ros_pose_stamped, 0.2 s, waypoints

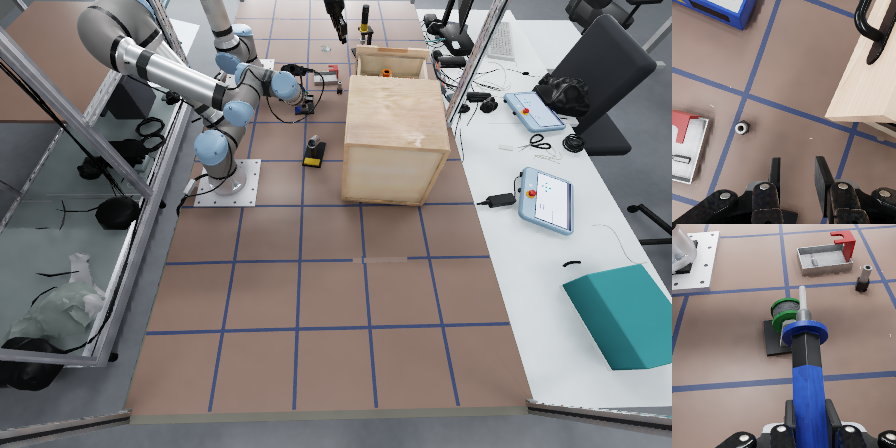R 307 -120 214, 4 69 -73, 100 -7 -1, 23. L 490 150 314, 27 2 -96, 33 -94 7, 27. Camera 424 -1124 996, 2 48 -88, 100 -2 2
right_pose: {position: {x: 0.3065, y: -0.1197, z: 0.2143}, orientation: {x: -0.680, y: -0.633, z: -0.269, w: 0.254}}
right_gripper: {position: 0.0227}
left_pose: {position: {x: 0.4902, y: 0.1503, z: 0.3142}, orientation: {x: 0.976, y: 0.170, z: 0.135, w: 0.015}}
left_gripper: {position: 0.0268}

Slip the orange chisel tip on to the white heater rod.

right_pose: {position: {x: 0.3067, y: -0.1195, z: 0.2145}, orientation: {x: -0.680, y: -0.634, z: -0.267, w: 0.252}}
right_gripper: {position: 0.0002}
left_pose: {position: {x: 0.5289, y: 0.0894, z: 0.3642}, orientation: {x: 0.980, y: 0.195, z: -0.012, w: 0.040}}
left_gripper: {position: 0.0272}
